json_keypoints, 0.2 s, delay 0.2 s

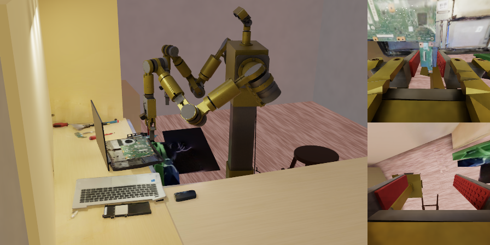R 412 -428 43, -1 2 -100, -4 -100 -2, 83. L 500 253 89, -1 -2 -100, 27 -96 1, 33. Base. Camera 425 2150 848, -4 -94 -34, -100 5 0
{"right": {"points": [412.8, -430.2, 162.6, 414.1, -376.3, 43.7, 410.2, -479.2, 41.6]}, "left": {"points": [501.1, 255.1, 208.5, 507.1, 227.4, 88.9, 492.7, 278.5, 88.2]}, "base": [0.0, 0.0, 0.000]}

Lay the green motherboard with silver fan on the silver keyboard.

{"right": {"points": [413.0, -430.0, 162.6, 414.1, -376.2, 43.6, 410.2, -479.1, 41.6]}, "left": {"points": [490.1, 391.2, 184.5, 489.8, 375.4, 65.1, 485.9, 395.0, 64.2]}}
